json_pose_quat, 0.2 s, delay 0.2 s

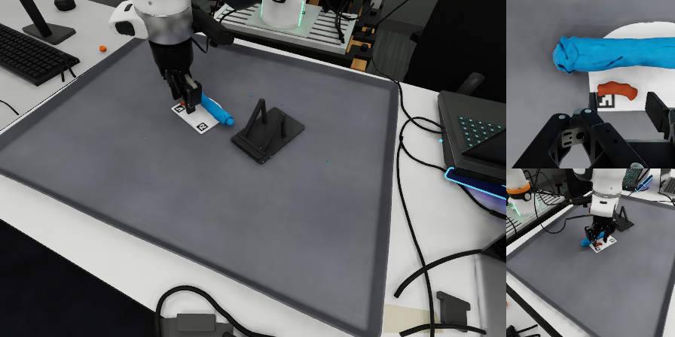R 562 -29 28, -4 -9 -99, 40 91 -10, 54. Camera 903 304 414, -52 -23 -83, -43 90 2
{"arm": {"position": [0.562, -0.029, 0.028], "rotation": [0.009, -0.207, -0.977, 0.049], "gripper": 0.054}}

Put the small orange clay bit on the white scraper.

{"arm": {"position": [0.543, -0.088, 0.068], "rotation": [0.002, -0.270, -0.961, 0.051], "gripper": 0.053}}
